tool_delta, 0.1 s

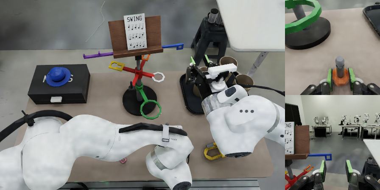R 191 564 506, -16 0 99, 99 1 16, 45. L 107 967 419, -6 50 86, 100 0 7, 35. Camera 982, -1 84 54, 100 1 0

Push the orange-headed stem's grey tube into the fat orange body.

R500500500500500500499 L508500496500500500466
